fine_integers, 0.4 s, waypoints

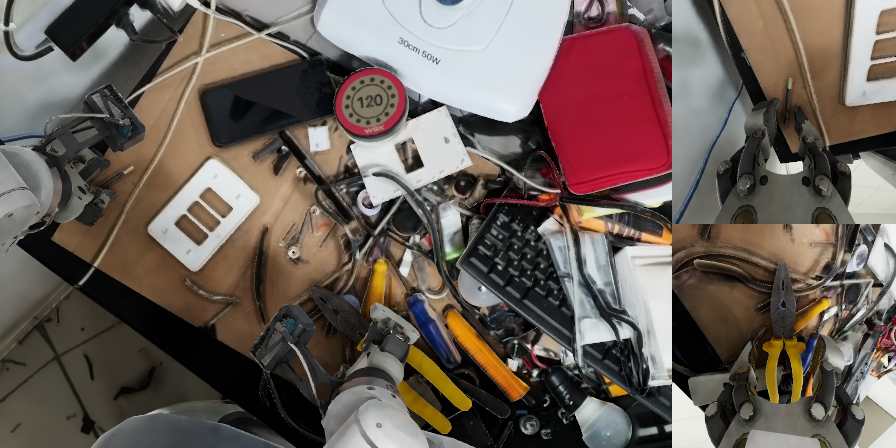R 282 -30 38, 46 15 -88, 88 -24 41, 79. L 321 335 19, 28 -12 -95, -46 -89 -3, 20. Camera 224 -13 1126, 15 7 -99, 40 -92 0
28215,-3033,3783,22415,18150,6902,7881,32149,33535,1911,29709,-7285,4691,1952

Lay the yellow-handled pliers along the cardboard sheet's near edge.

28228,-3027,3782,22416,18146,6908,7844,32089,33579,1674,29521,-7207,5189,1850
